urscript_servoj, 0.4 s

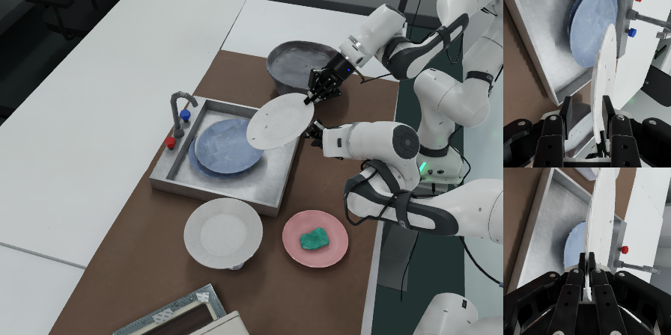R joints 51 -49 -31 -159 -22 161 -78, 426 -195 301, 53 50 -69, 67 25 70, 6. L joints -17 -30 -38 -144 -22 169 -112, 383 -29 317, 61 -48 -64, 71 -5 71, 32. Camera 301 799 1192, 19 -60 -77, -96 -29 0
servoj([0.8941, -0.8544, -0.5423, -2.7736, -0.3913, 2.8023, -1.3660]) # right
rq_move(236) # right
servoj([-0.3049, -0.5300, -0.6704, -2.5163, -0.3861, 2.9546, -1.9540]) # left
rq_move(161) # left

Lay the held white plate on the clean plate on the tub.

servoj([1.0007, -0.8061, -0.6086, -2.7342, -0.3690, 2.8354, -1.4284]) # right
rq_move(254) # right
servoj([-0.2902, -0.5425, -0.6841, -2.5220, -0.4193, 2.9641, -1.9493]) # left
